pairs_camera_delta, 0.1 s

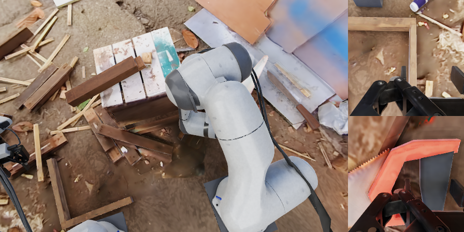R 248 15 1215, 32 23 92, -80 59 13, 59. L -570 203 881, 20 74 64, -93 35 -11, 65. Camera 1187, 0 -32 -95

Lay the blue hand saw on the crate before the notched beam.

R: position x=-5 y=+3 z=+13 rotation rx=+0.4 ry=-1.0 rz=+1.4 grip=+1 | L: position x=+0 y=+0 z=+0 grip=+1
